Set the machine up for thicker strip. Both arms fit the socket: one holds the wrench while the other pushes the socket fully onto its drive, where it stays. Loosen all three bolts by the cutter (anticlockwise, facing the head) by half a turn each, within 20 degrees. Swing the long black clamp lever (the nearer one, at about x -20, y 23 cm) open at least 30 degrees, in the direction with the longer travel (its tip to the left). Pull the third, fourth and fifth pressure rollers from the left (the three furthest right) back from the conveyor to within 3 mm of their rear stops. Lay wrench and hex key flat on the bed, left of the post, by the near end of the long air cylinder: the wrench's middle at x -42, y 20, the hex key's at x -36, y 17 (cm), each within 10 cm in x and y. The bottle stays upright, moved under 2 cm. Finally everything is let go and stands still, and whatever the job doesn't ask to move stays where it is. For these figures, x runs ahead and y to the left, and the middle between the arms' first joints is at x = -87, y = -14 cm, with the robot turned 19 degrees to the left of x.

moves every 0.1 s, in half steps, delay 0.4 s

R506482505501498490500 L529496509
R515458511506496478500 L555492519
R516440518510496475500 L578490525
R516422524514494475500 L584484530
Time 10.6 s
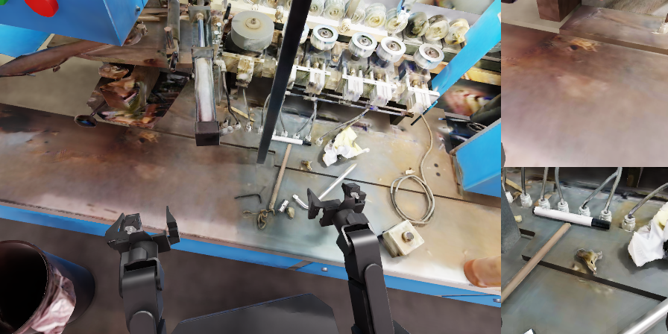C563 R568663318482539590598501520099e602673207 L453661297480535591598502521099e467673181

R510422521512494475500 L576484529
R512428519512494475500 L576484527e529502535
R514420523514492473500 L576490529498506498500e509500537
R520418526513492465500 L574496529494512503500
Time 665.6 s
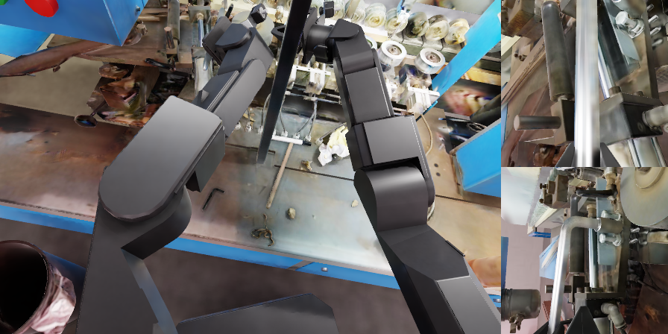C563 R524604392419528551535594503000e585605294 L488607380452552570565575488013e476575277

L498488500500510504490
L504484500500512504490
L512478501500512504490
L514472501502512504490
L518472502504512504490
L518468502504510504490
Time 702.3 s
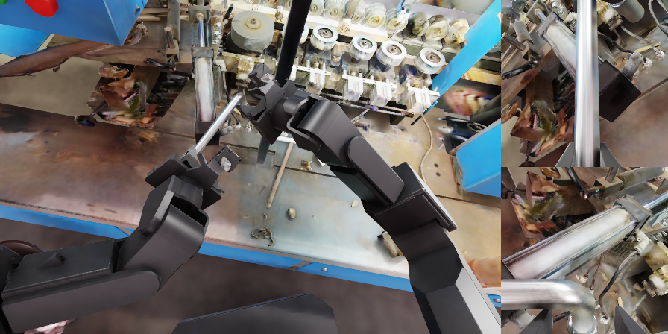C563 R507603338435546561556475579037e604619287 L486606309505541591570563468013e414574243

hold
hold
hold
R500500500498500500462
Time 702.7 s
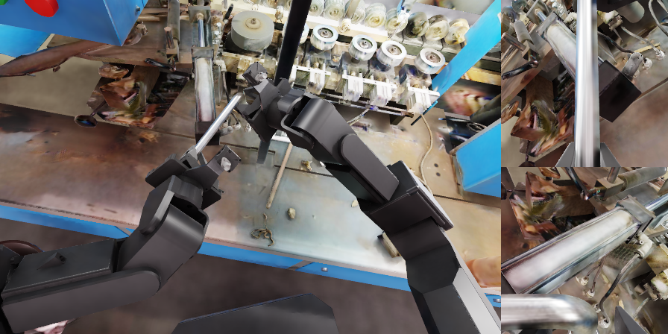C563 R505605340435546561556475579037e602619288 L486606309505541591570563468013e414574243

R500500500498500500462
R500498500500500500477
R500498500500500500484
R500498500500500500484
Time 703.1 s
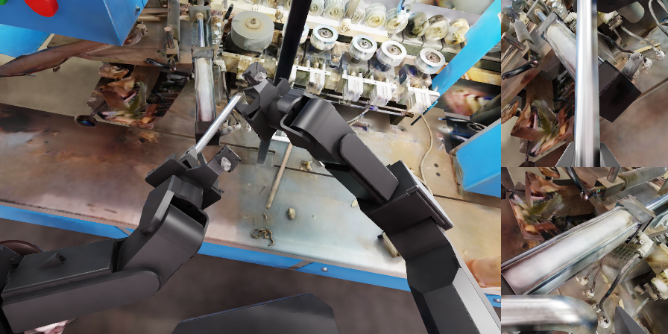C563 R505605340435546561556475579030e602619288 L486606309505541591570563468013e414574243

R500498500500500500484
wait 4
L500502498500500500522
L500502498500500500522
L500502500500500500520
R500492498 L500504500
R502492498 L500504500
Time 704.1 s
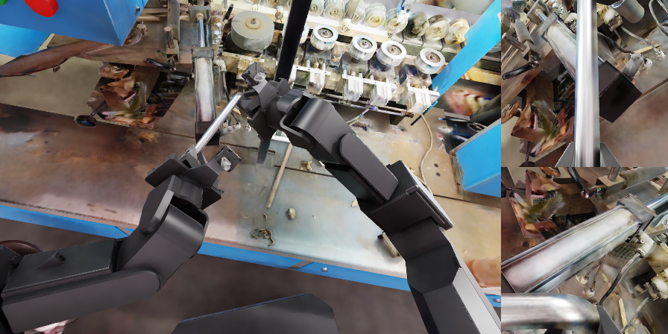C563 R505605340436547561556474579016e602619288 L486606309505541591571563468014e414574243

R500492500 L500504500
R502494500
R502494500 L500504498498502500507
L500502500498502500507
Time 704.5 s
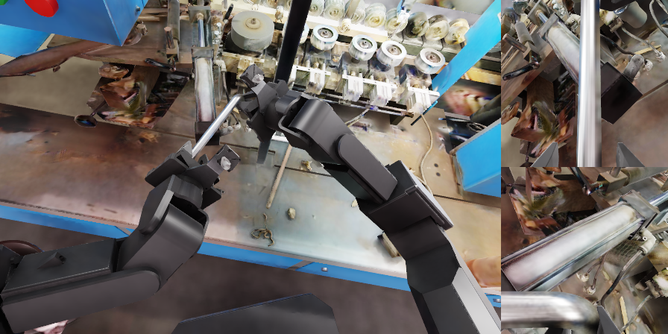C563 R505606340436547561556474579015e602619288 L486606309505540591571563468034e414574243

L500500502497504490505
L502500504496506482500
L493494505494506475500
L490504505489508471500
L485498509489506471500
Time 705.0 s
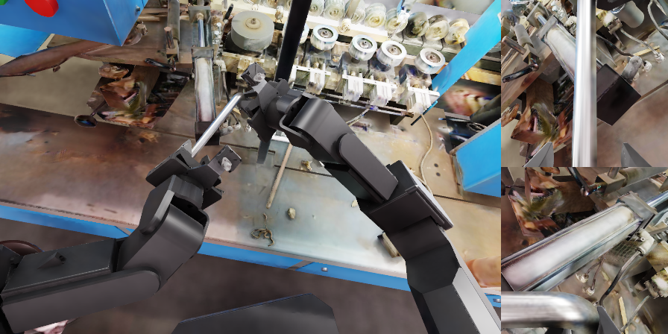C563 R505606340436547561556474579015e602619288 L487606309507541591571562467040e414574243

L483498509487504471500
L485498509485504471500
L483500507482504472500
L481498508482504472500
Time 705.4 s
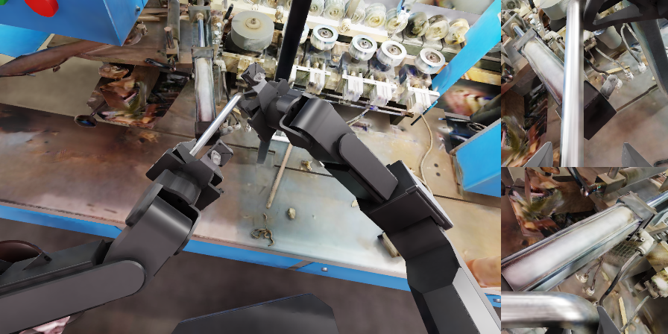C563 R505606340436547561556474579015e602619288 L490605309522543587577547457041e410577239

L481498508480504472500
L481500510480502472500e486528475
L481500510482502472500e488530479
L483502509480502472500
